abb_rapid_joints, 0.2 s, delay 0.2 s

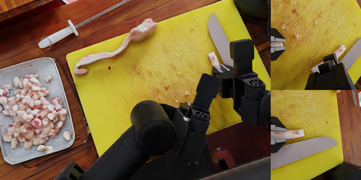R joints 26 -14 -3 -135 -39 65 -30, 314 -243 38, 57 -4 -82, -6 -100 1, 15. L joints -12 6 -58 -107 73 65 73, 230 -129 35, 34 -25 -91, -58 -82 1, 11. Camera 163 45 836, 19 -5 -98, -25 -97 0
T_ROB_R: MoveAbsJ [26.4,-14.2,-2.8,-134.8,-38.9,65.3,-29.9], vmax, fine, tool0;
T_ROB_R: g_MoveTo 15.4;
T_ROB_L: MoveAbsJ [-11.9,6.4,-58.4,-106.7,73.4,64.6,72.7], vmax, fine, tool0;
T_ROB_L: g_MoveTo 10.5;

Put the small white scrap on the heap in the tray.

T_ROB_R: MoveAbsJ [24.6,-9.2,4.9,-138.1,-40.8,68.1,-41.2], vmax, fine, tool0;
T_ROB_R: g_MoveTo 14.6;
T_ROB_L: MoveAbsJ [-11.2,12.4,-46.7,-117.1,91.4,73.5,85.3], vmax, fine, tool0;
T_ROB_L: g_MoveTo 8.6;
